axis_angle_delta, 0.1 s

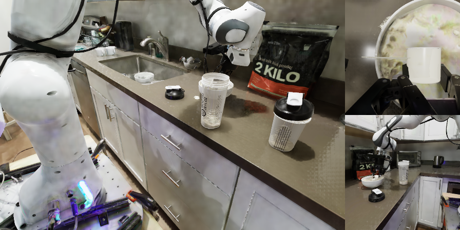R 656 6 66, 5 36 -93, 98 14 11, 45. Camera -22 -468 387, 56 66 -51, 76 -65 -1

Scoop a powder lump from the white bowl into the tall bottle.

position: -0.2 -0.1 0.3; rotation: -0.49 -0.55 -0.68 0.6; gripper: 0.4
